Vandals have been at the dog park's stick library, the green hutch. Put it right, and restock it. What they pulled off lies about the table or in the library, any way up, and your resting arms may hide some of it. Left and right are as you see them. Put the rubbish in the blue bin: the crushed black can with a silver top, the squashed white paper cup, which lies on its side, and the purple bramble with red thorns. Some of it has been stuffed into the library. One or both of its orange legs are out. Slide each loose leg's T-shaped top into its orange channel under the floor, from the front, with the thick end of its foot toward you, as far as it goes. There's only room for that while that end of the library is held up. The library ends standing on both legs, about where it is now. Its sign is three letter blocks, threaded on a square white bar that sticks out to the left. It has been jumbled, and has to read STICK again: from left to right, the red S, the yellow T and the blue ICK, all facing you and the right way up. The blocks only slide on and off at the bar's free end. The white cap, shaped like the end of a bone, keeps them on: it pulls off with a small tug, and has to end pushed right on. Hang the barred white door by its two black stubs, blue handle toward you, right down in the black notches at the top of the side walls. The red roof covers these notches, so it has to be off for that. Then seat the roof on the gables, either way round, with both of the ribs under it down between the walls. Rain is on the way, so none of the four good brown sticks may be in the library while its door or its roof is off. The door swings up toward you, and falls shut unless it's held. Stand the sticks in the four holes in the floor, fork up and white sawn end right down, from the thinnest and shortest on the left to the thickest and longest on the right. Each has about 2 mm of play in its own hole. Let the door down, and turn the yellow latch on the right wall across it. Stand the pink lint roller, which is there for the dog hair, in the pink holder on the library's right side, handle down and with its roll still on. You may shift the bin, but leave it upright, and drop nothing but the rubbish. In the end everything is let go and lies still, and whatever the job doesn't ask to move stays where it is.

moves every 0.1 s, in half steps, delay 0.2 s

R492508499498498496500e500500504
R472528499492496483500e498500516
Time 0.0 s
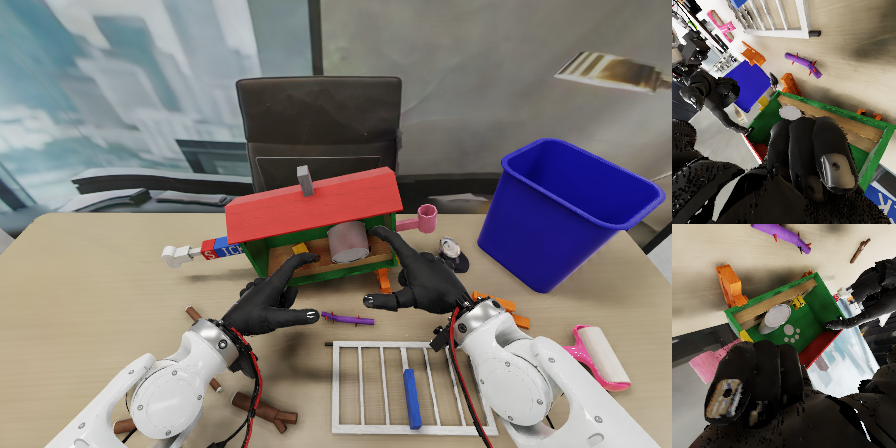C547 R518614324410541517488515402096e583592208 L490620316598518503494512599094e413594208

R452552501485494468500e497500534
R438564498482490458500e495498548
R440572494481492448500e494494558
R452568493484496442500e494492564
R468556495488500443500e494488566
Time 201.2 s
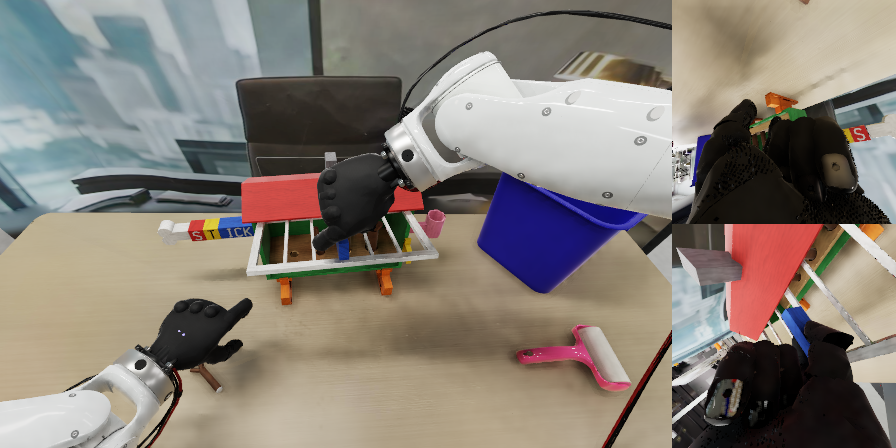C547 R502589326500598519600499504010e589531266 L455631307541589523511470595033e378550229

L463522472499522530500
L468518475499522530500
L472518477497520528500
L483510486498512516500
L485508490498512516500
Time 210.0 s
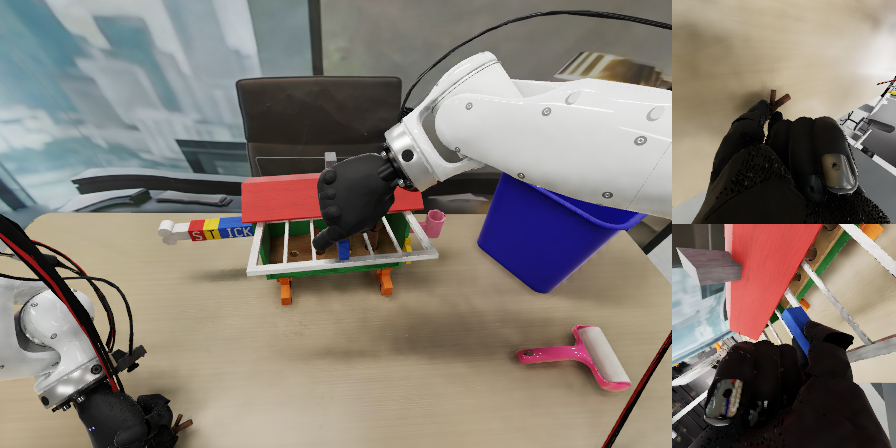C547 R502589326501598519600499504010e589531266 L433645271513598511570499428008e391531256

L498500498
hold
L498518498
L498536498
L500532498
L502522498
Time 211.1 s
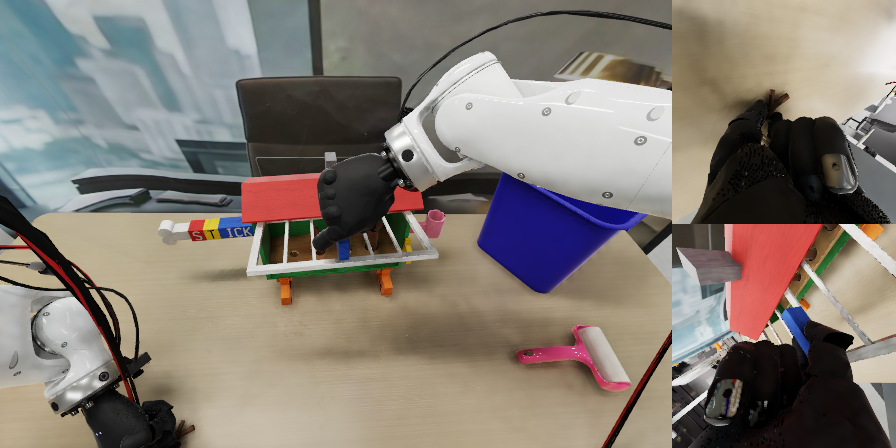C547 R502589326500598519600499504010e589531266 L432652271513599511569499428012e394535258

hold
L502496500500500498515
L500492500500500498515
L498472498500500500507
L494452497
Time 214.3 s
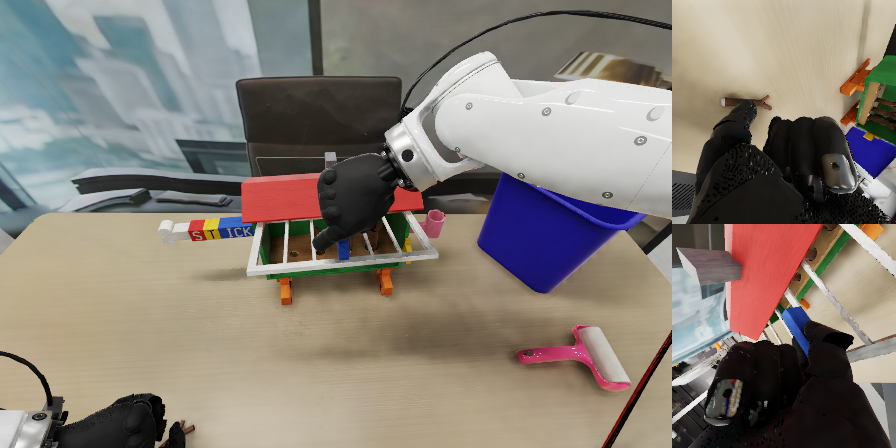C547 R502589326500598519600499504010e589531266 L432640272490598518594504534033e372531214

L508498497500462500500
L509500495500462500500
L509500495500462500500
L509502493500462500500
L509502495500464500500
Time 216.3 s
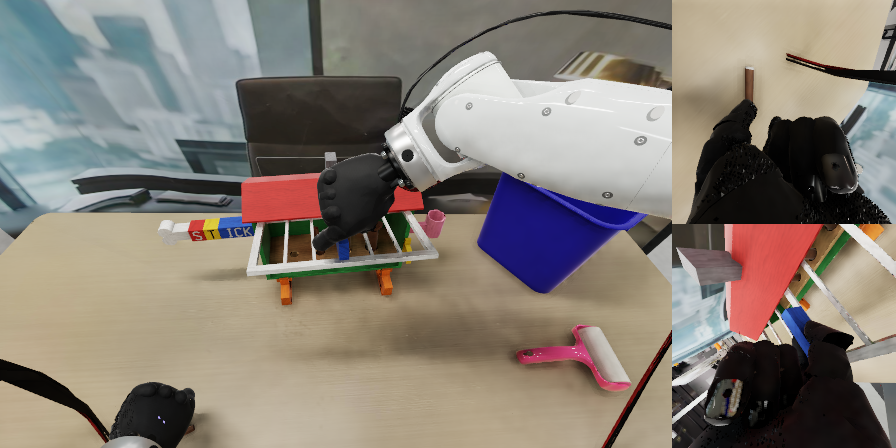C547 R502589326500598519600499504010e589531266 L434639274474596493477501597033e382556230

L508504497500458498500
L508504501500460498500
L495508489498450500500e630660300
L483512484496442500500e660640319
L472516473494454499500e617580377
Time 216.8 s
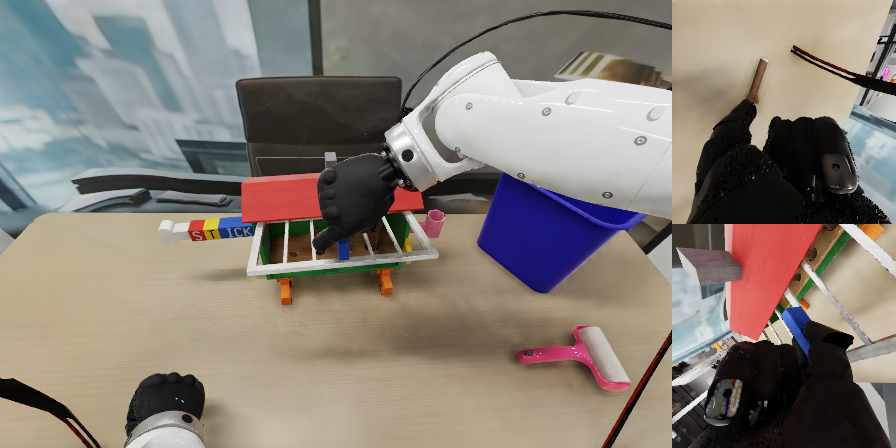C547 R502589326500598519600499504010e589531266 L439637277478597490452498587033e393577215

L481518472492478499500
L494504495
hold
hold
hold
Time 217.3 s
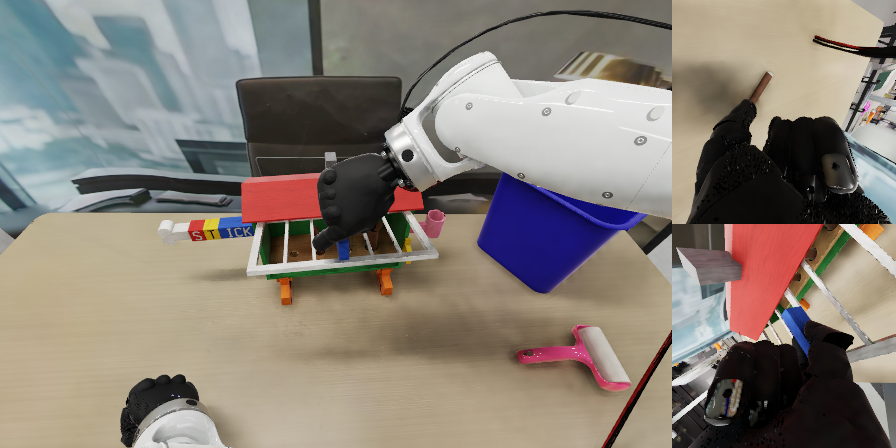C547 R502589326500598519600499504010e589531266 L435639274480596483435500576033e409592197

hold
L498506500500498498500
L498512498500496500500
L496514496500494500500e535512471
L498516496500494500500e546516462
L497518492498492500500
L497518494498492500500
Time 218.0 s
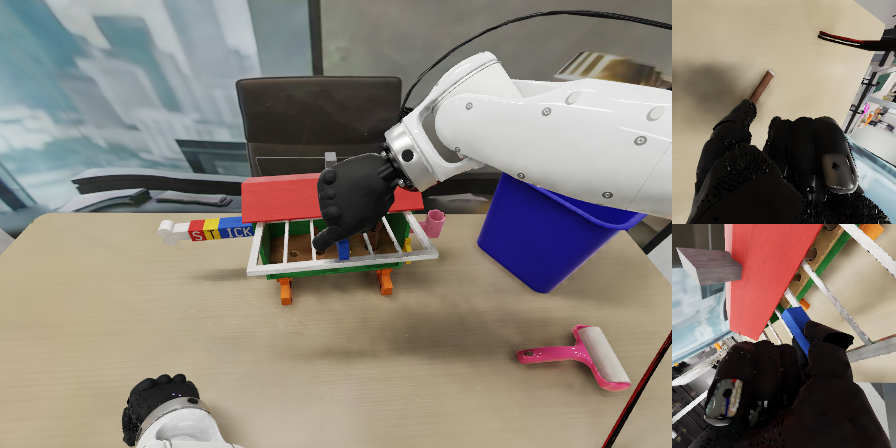C547 R502589326500598519600499504010e589531266 L435642274481597483433499574033e414593194

L496516496500492500500e539508474
L496514496e546508466
L499518492
L496514496
L496512496e535502475
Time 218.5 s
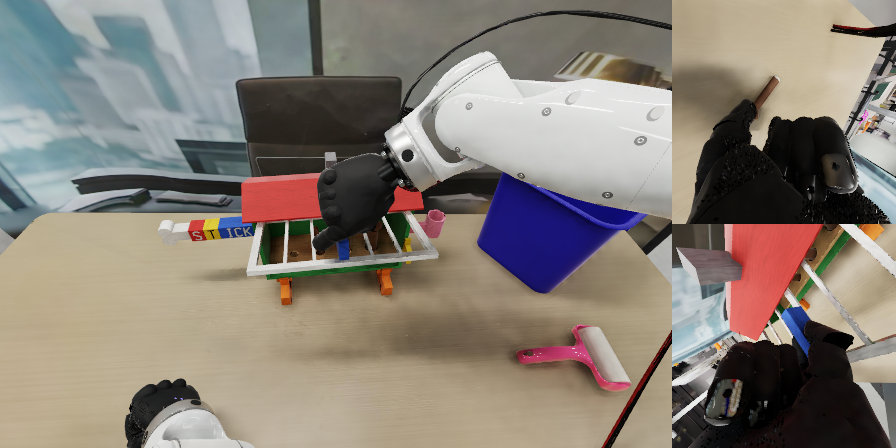C547 R502589326500598519600499504010e589531266 L434645273481597482429500571033e422595188

L498514496e543502470
L499514490
L497512494
L496514498
L498512498e528500485
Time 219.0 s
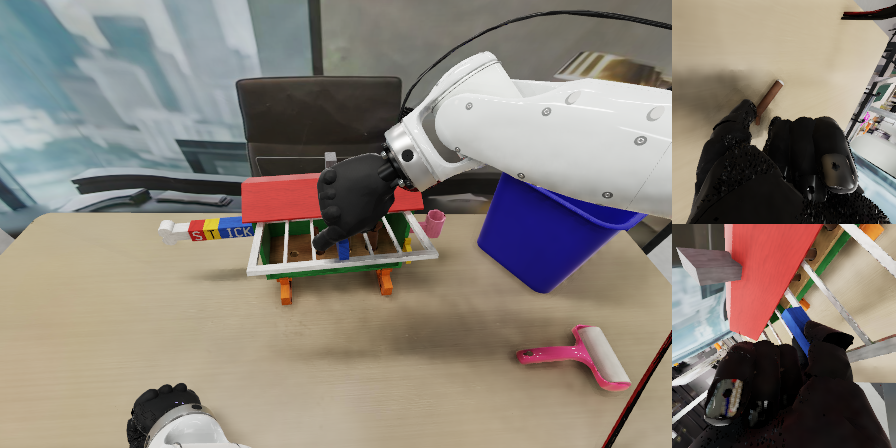C547 R502589326500598519600499504010e589531266 L434648273481597482429500571033e428595184

L498508498e532500481
L501508494
L498506496
L498506498
L498506498
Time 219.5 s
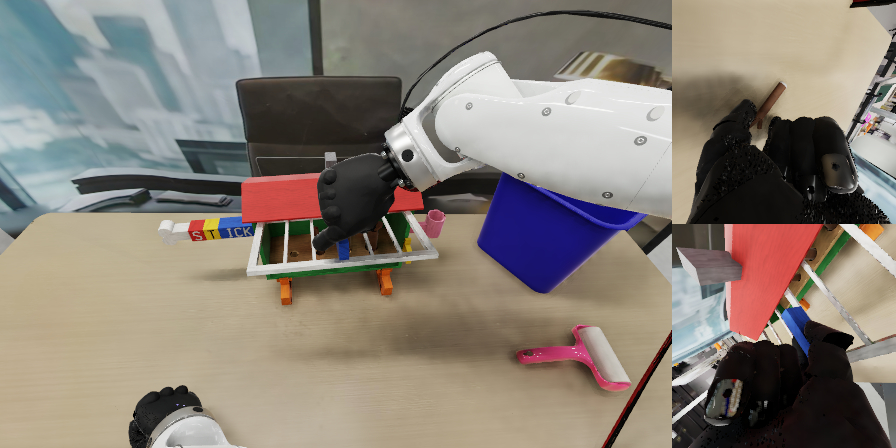C547 R502589326500598519600499504010e589531266 L434650273481597482429500571034e431596182

L500506498e519500492
L500508498e523500490
L500508496
L500500500
hold
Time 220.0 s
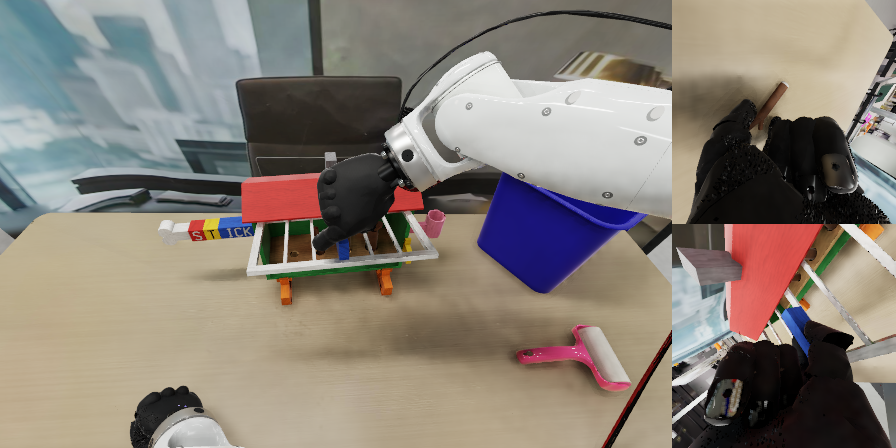C547 R502589326500598519600499504010e589531266 L434651273481597482429499570034e434596182

hold
hold
hold
L498504498500498500486
L498506496500498500486
L498508496500498500487
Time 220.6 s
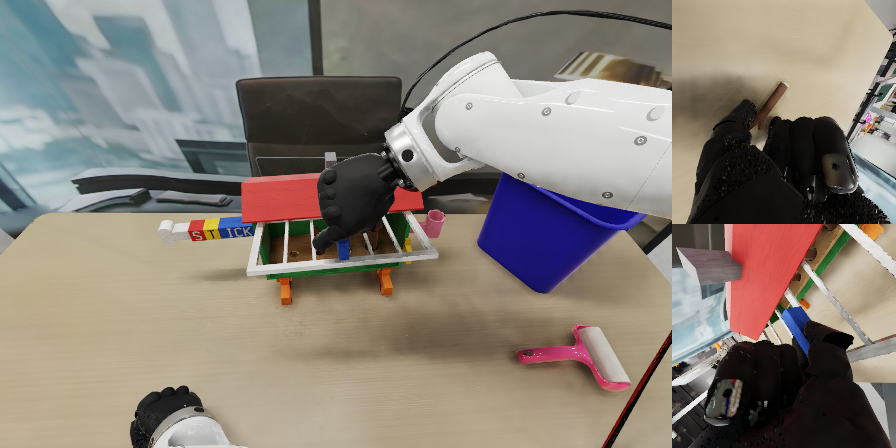C547 R502589326500598519600499504010e589531266 L434651273482597482429500570029e434596182

L500510498500500500493
L500506498500500500486
L500504498500500498488
hold
hold
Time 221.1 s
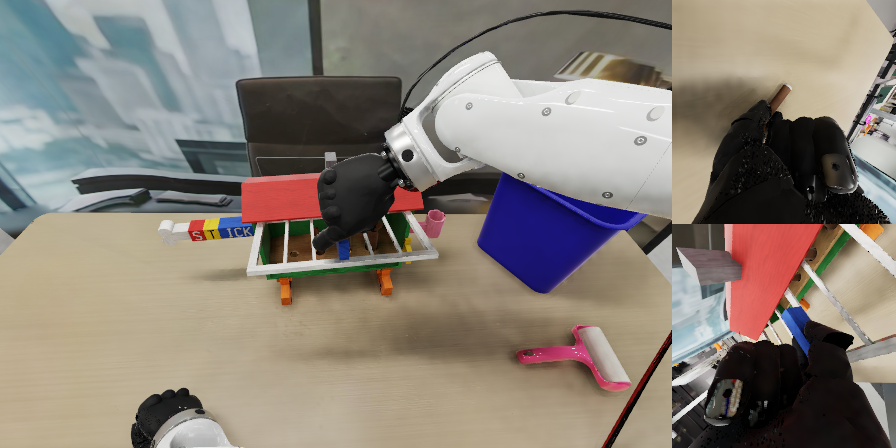C547 R502589326500598519600499504010e589531266 L433652272482597482428500570009e434596181

hold
L500478498
L500452498
L494440501508498497496
L490442503513498495496e507490473
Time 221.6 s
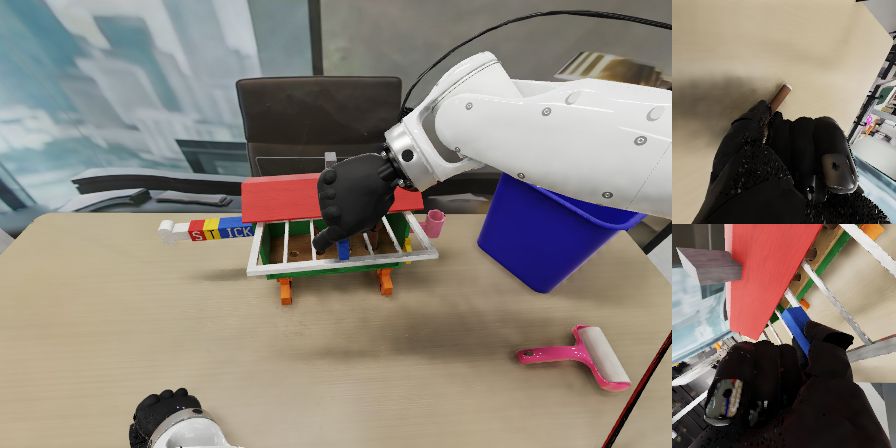C547 R502589326500598519600499504010e589531266 L433648272482597481428501570008e434595180

L478456500517494490496e500482462
L470466499524490484496
L462472496526490484496
L464476496525492486496
L464478496525492486496
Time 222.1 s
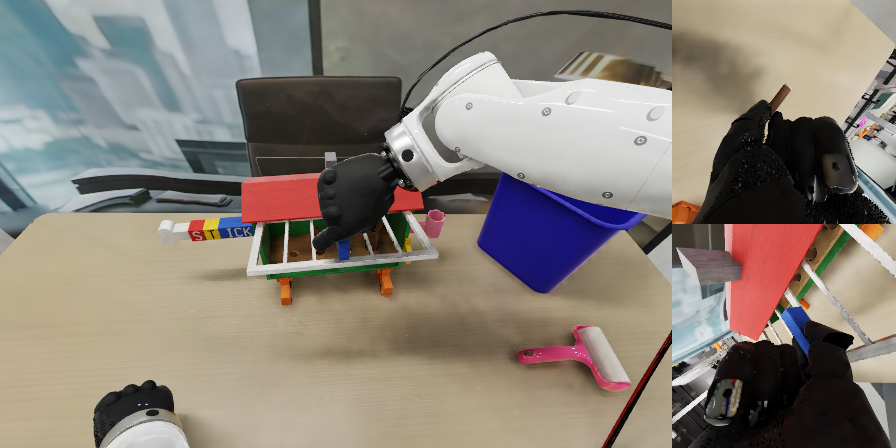C547 R502589326500598519600499504010e589531266 L428638273494600498424497565008e432591173

L464478496525492486496
L474486495515494493496
L488494495
hold
hold
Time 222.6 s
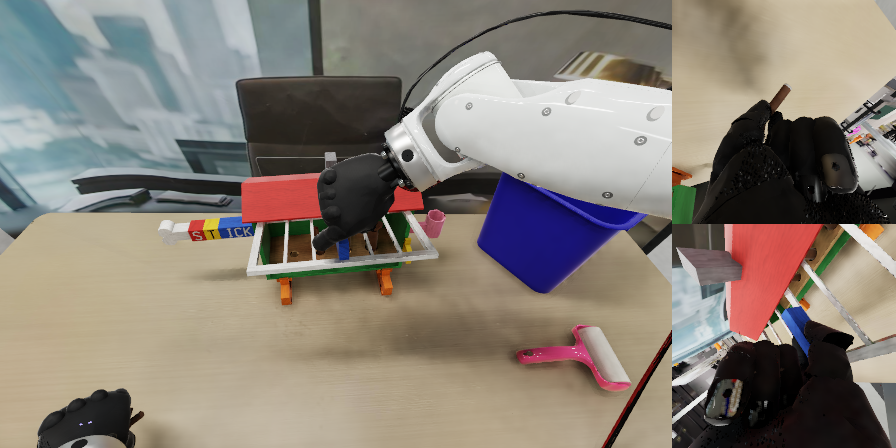C547 R502589326500598519600499504010e589531266 L422634273503599514420494560008e427585165

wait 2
L502500502e500500500
L509504509504502496496e500502502
L522506520507504493496e503506506
L535508530509506489496e507510513
L546510543514506485496e508514519
L553510549516506483496e510518523
L563508556518508480496e512520525
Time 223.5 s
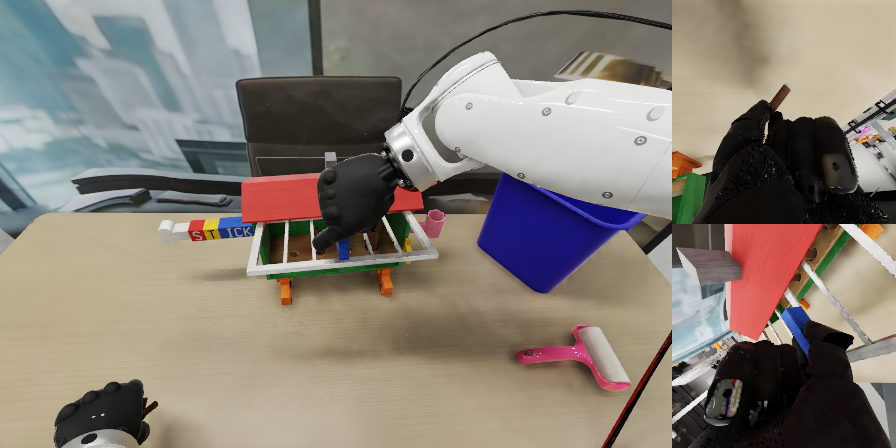C547 R502589326500598519600499504010e589531266 L429635279511597521422495563008e428587167

L570504561522508478496e513520529
L572500565524506478496e515522534
L576496568525504474496e516524538
L578488570527502472496e518524542
L576482570527500474496e520522544
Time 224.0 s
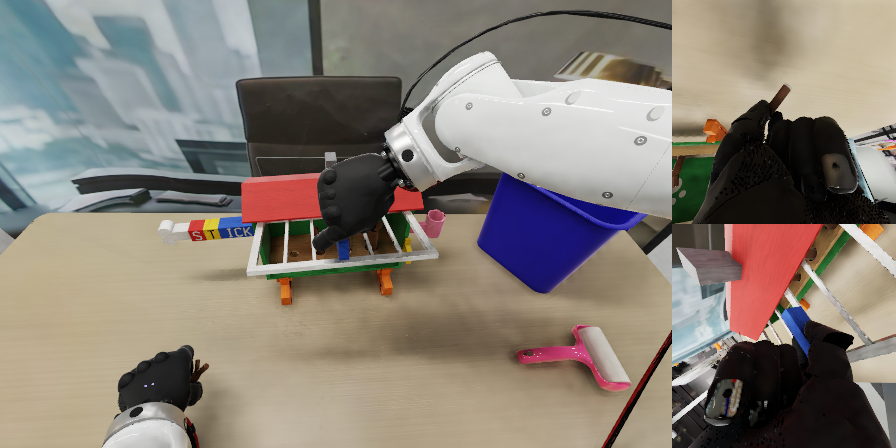C547 R502589326500598519600499504010e589531266 L446636295532586539425498566008e432592175

L574480570527498474496e519522548
L570476569527496472496e519520550
L564474565525494474496e521518552
L558472562524490476496e521516552
L555472558522488478496e521514554
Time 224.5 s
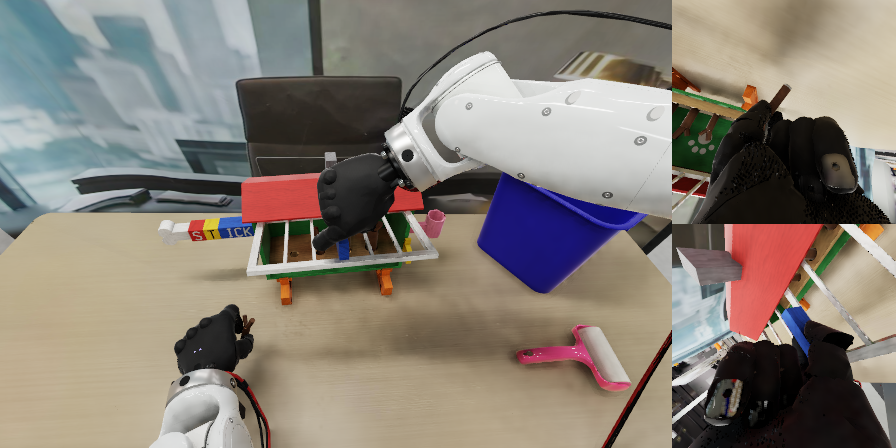C547 R502589326500598519600499504010e589531266 L463630312549564559422501563008e436597186

L549474553520488480496e521512554
L541474550520488482496e521510554
L536478546516486483496e521508554
L530482541513484487496e519504556
L527482537513484491496e519502554
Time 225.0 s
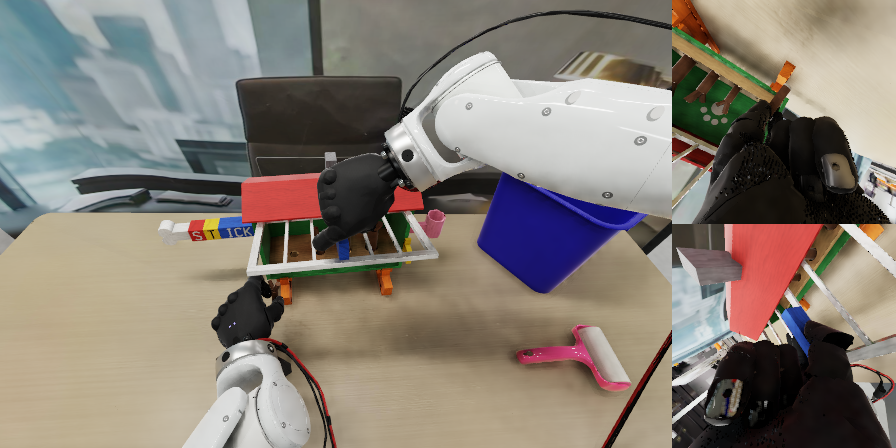C547 R502589326500598519600499504010e589531266 L473624325550542576415506552008e441600199

L523484530509486493496e519500550
L521486528507486495496e517498548
L518486524506486497496e517496548
L514488521506486499496e516496544
L512488517504488500496e514494540
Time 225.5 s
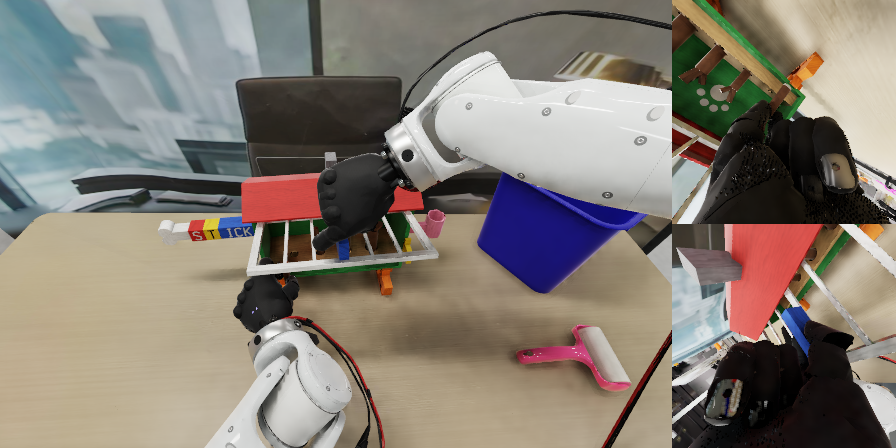C547 R502589326500598519600499504010e589531266 L477620332540533586408509539008e446600212

L511488515504490502496e513494535
L509490513504490502496e511494529
L507492509502492502496e512494525
L507492507502494502496e508496521
L506494505e505496515
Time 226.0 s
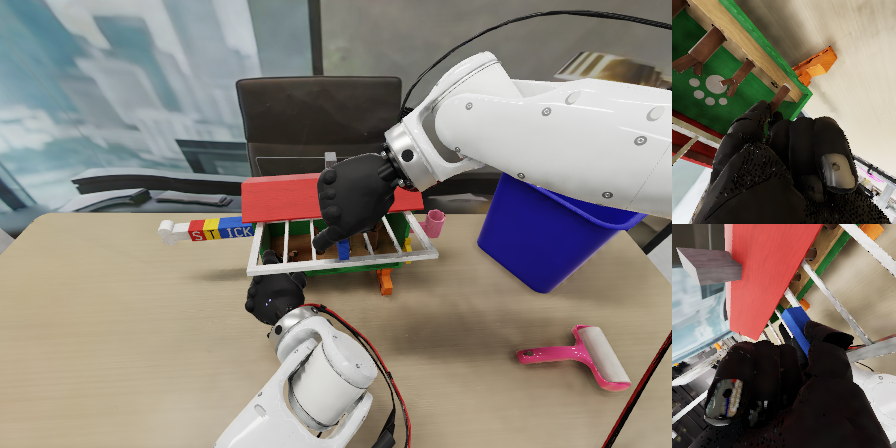C547 R502589326500598519600499504010e589531266 L479619336530531590405507529008e449599220

L506496505e503498510
L504498502e504498504
hold
hold
hold
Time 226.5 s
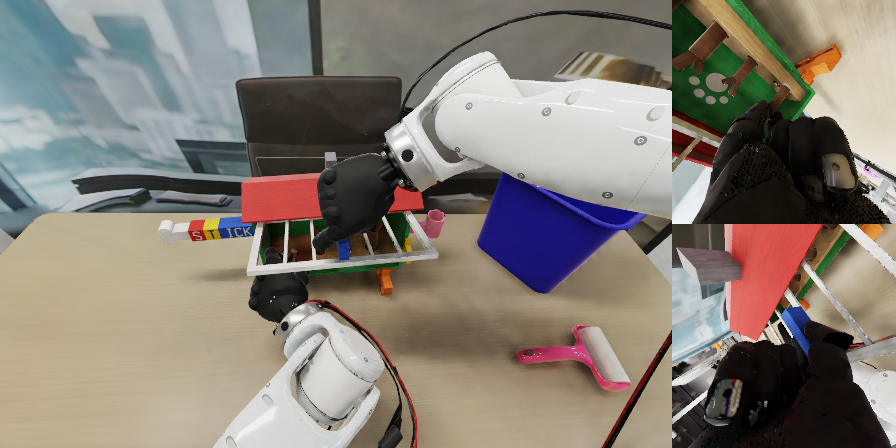C547 R502589326500598519600499504010e589531266 L479618336528530591404506528008e450598223

hold
L498502516498500502496
L497506534
L494502546
L494500544
L495498528
L498500524
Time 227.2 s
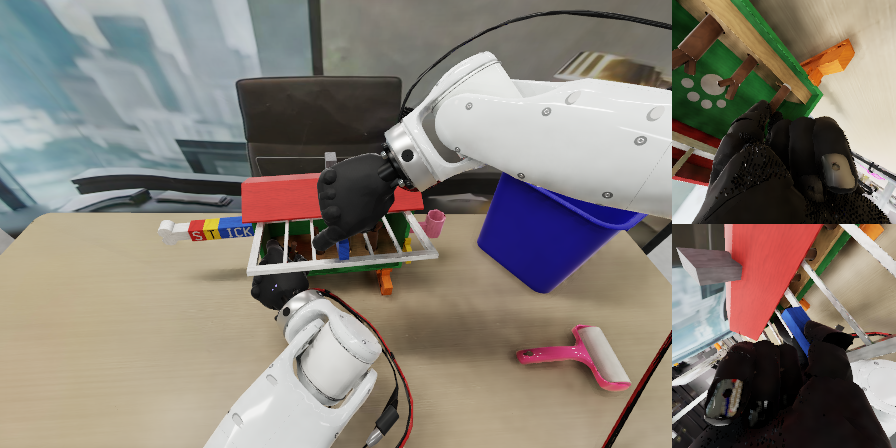C547 R502589326500598519600499504010e589531266 L479619344528532591404506528008e451597227

L498502524
L496498524
L496500520
L498500518
L498500516
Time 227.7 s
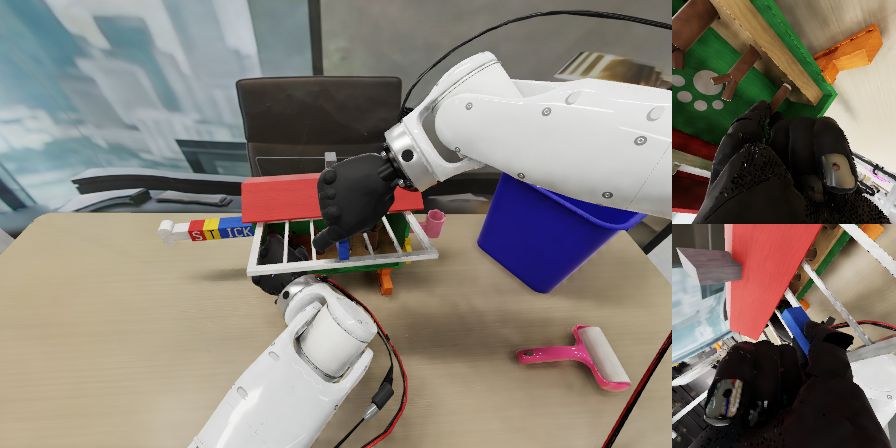C547 R502589326500598519600499504010e589531266 L478619349528531591404505528008e452595232

L498498516
L498500516
L499500512
L499500506
Le509500495
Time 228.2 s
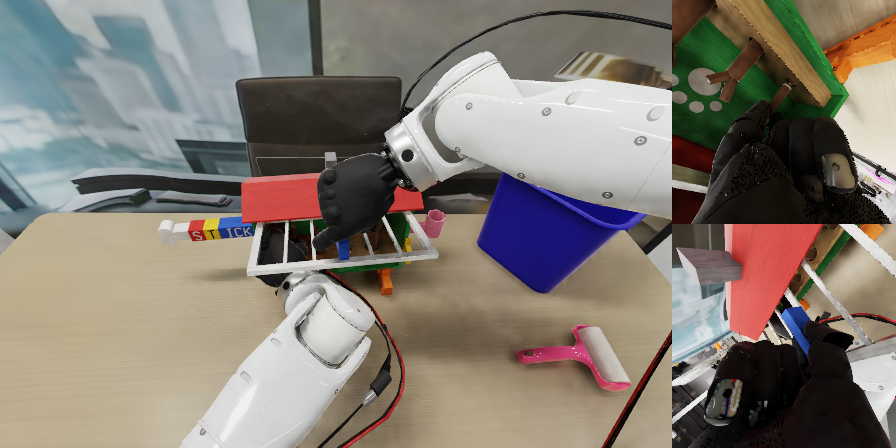C547 R502589326500598519600499504010e589531266 L478619353528531591404505528008e453594235

Le509502495
L498504498
hold
hold
hold
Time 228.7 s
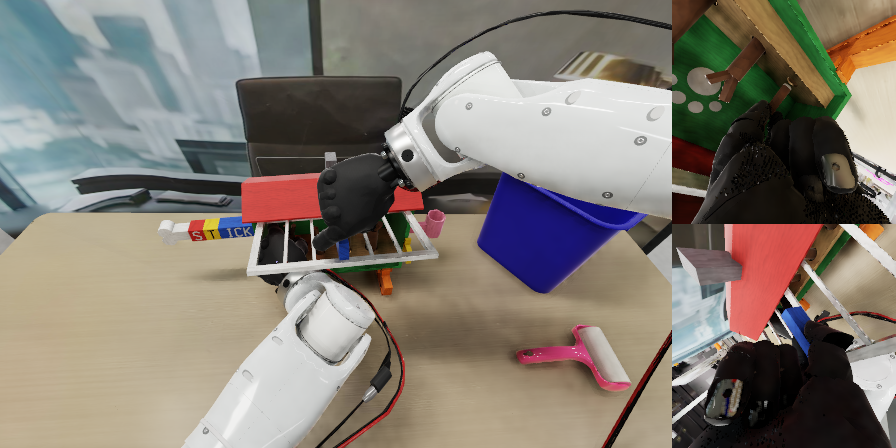C547 R502589326500598519600499504010e589531266 L478619353528531591404506528008e454594235

hold
hold
hold
L500504500
L500508502
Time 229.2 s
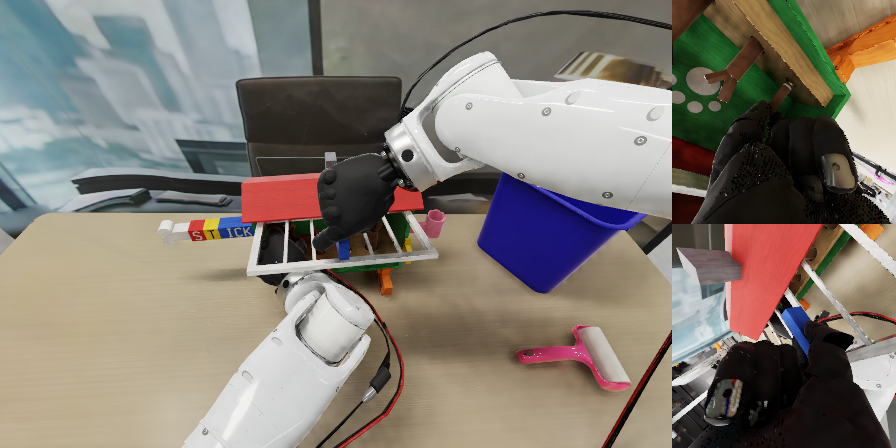C547 R502589326500598519600499504010e589531266 L477619353528531591404506528008e454594235

L500512500
L500508500
L498506502
L498506502
L498506502
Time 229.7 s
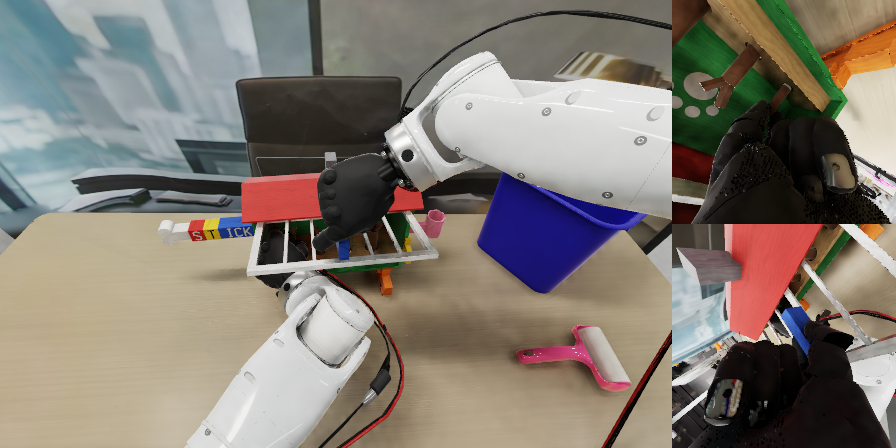C547 R502589326500598519600499504010e589531266 L478621353528531591404506528008e454594235

L500508500
L500512500
L500516500
L502512500
L502512500
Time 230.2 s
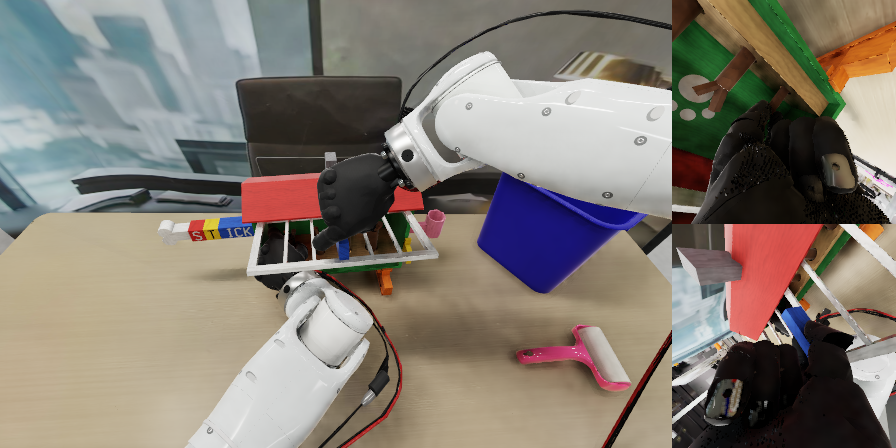C547 R502589326500598519600499504010e589531266 L477623353528531591404506528008e455593235

L500514500
L500512500
L500508500
L500506500
L500506500
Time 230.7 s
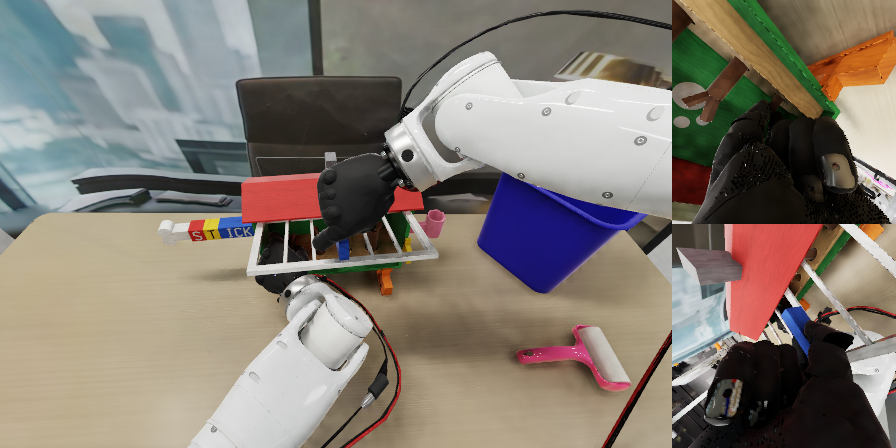C547 R502589326500598519600499504010e589531266 L477626353528531591404506528008e455593236

L500508500
L500506500
hold
hold
hold
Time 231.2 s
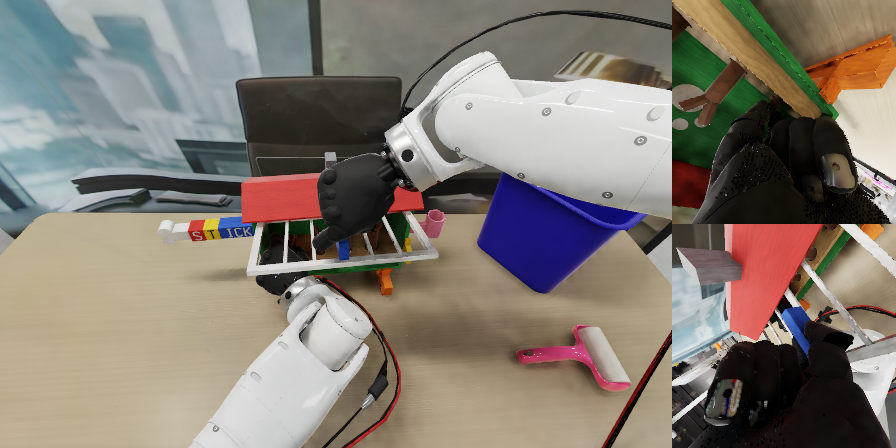C547 R502589326500598519600499504010e589531266 L477627353528531591404505528008e455593236

hold
hold
hold
L500502498500500500514
L500502498500500500510
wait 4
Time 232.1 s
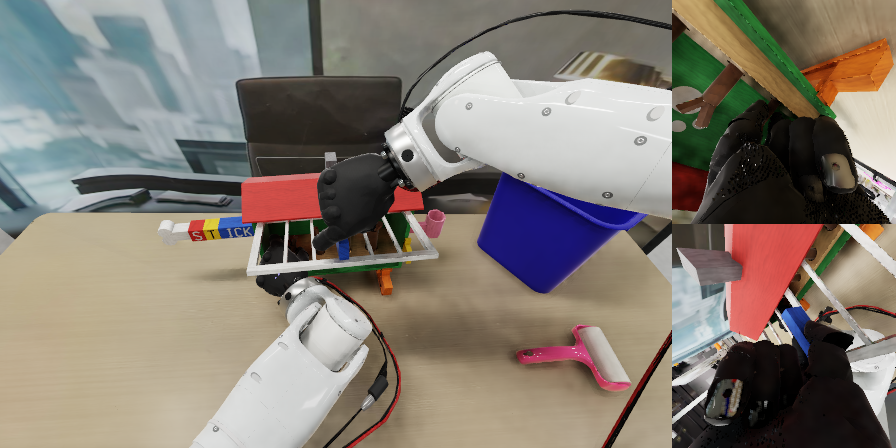C547 R502589326500598519600499504010e589531266 L477627353528531591404506528012e456593236

L502498502500500500511
L500498500500500500511
L500498500500500500506
hold
hold
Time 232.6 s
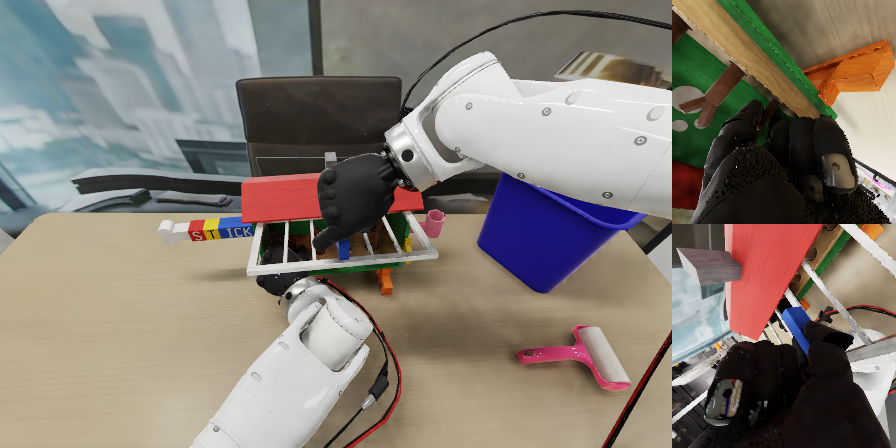C547 R502589326500598519600499504010e589531266 L478627353528531591404506528022e455593235

hold
L501500470
L504498440
L507502452
L503500452
L498494438
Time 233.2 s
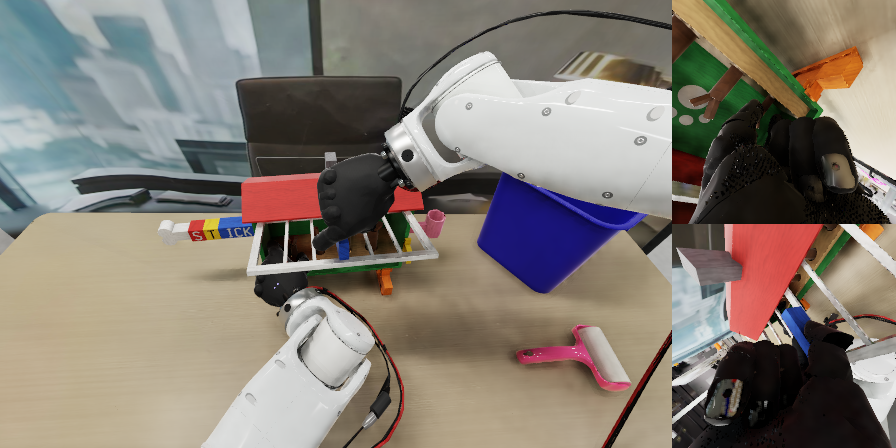C547 R502589326500598519600499504010e589531266 L478627345528532591404506528022e453596229

L501500450
L484496460
L460488456
L456492454
L454490459
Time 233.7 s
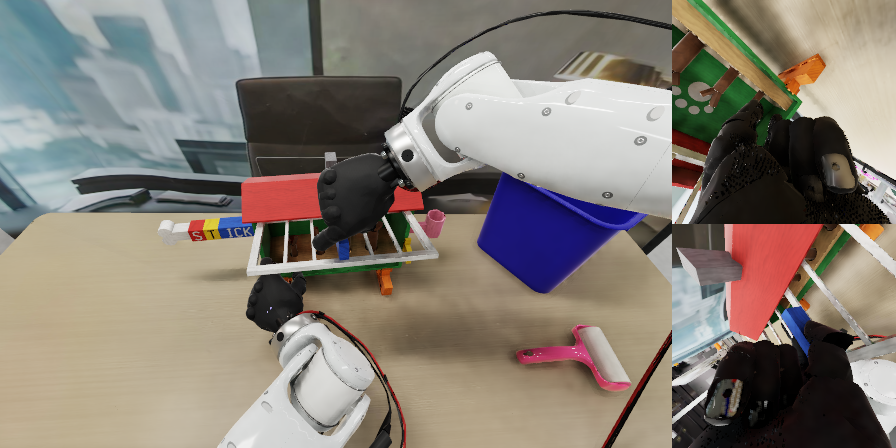C547 R502589326500598519600499504010e589531266 L474625333528531591404506527022e447599218

L445488464e457504450
L435488465e455500449
L458492476
L458492478
L448488473
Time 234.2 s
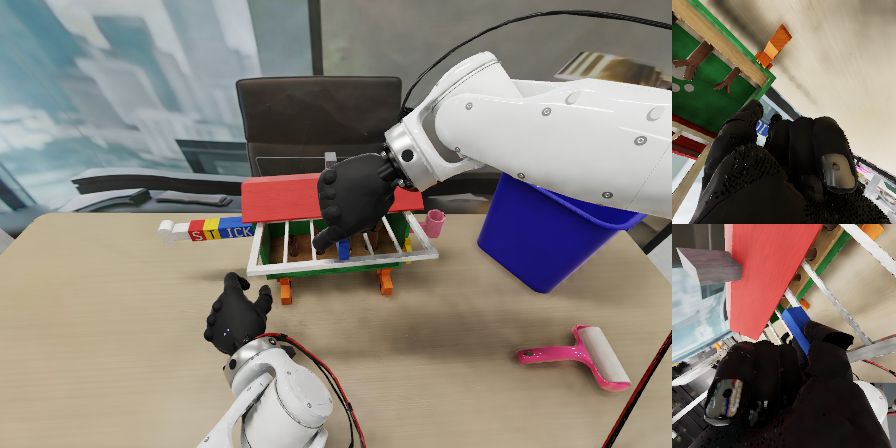C547 R502589326500598519600499504010e589531266 L461623325528532591404505528022e436600207

L437488468
L460492478
L468494483
L470494483
L468494483
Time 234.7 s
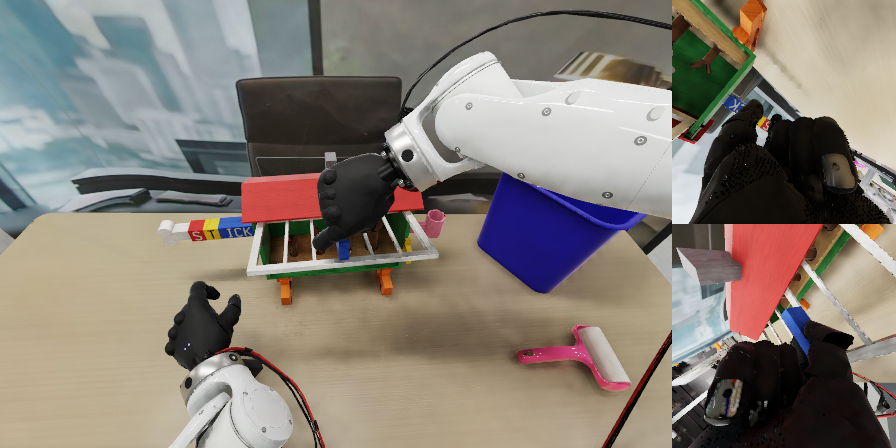C547 R502589326500598519600499504010e589531266 L450621319528532591404506528022e427598200

L475496488
L481496490
L485496492
L487496493
L487496493e500498484
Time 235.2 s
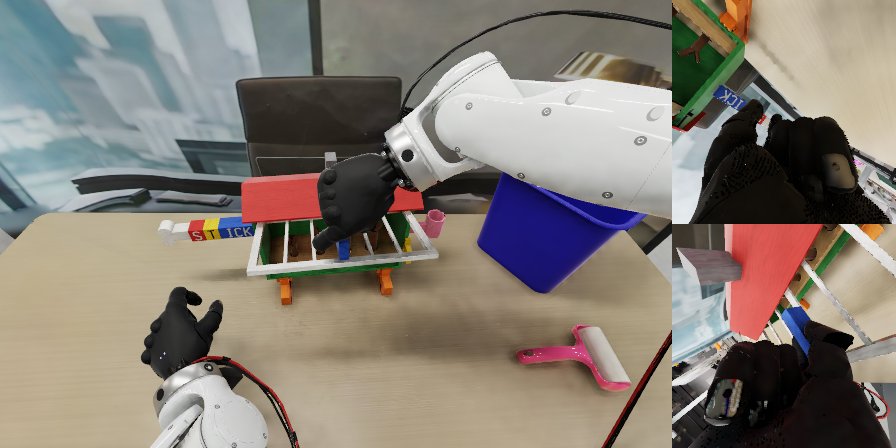C547 R502589326500598519600499504010e589531266 L444619316528532591404505528022e422597196

L487498493e502498482
L485498492
L492498495
hold
hold
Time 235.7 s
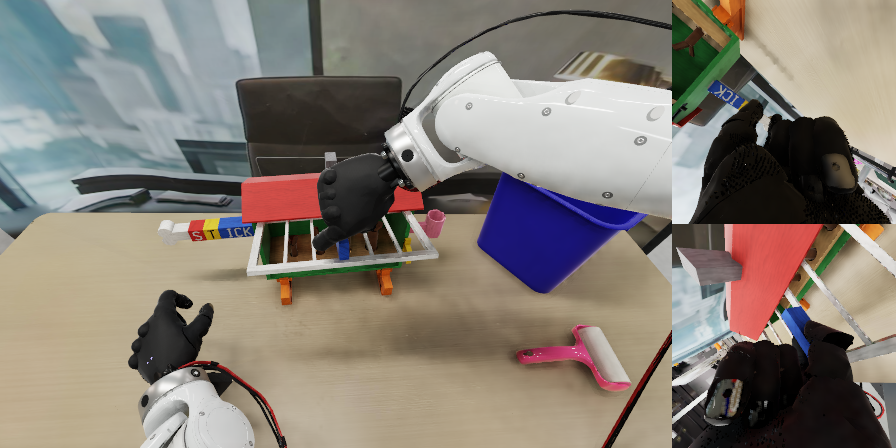C547 R502589326500598519600499504010e590531265 L441619314528532591404505528022e421596193

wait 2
R501512494516500502494
R501526490532502503494
R502534484536500504494
R502534484536500504494
R501534486536500506494
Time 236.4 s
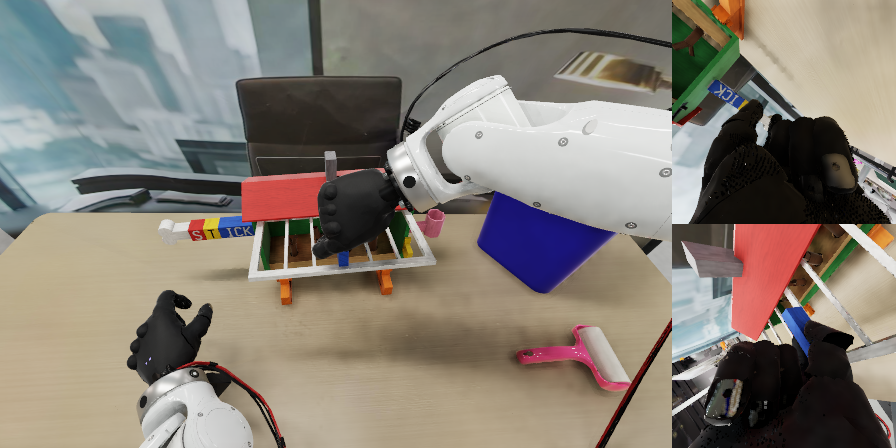C547 R502593325499593537600500503010e595533261 L441619314528531591404506528022e421596193

R499536488536500506494
R499538490536500504494
R501538492534500503494
R500538496534500503494
R500538498536500504494
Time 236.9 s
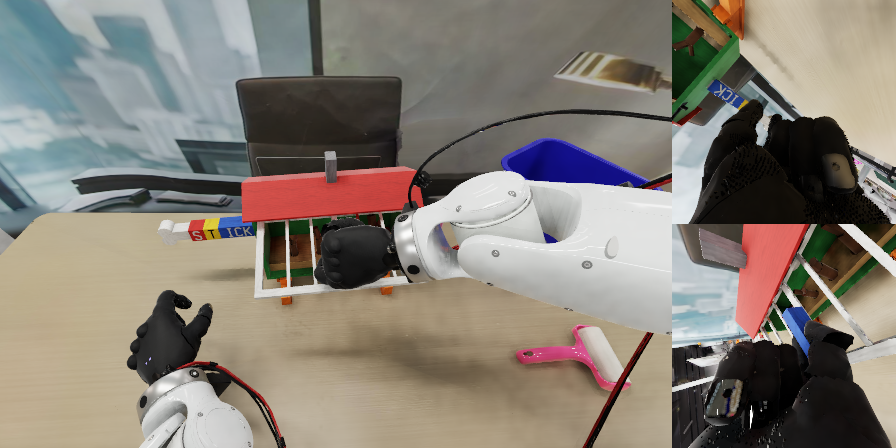C547 R502601324496574567600502504010e601540254 L441619314528531591404506528022e421596193

R500538500534500503494
R500538502534500503494
R499538506534500503494
R497540506534500503494
R497538508532500503494
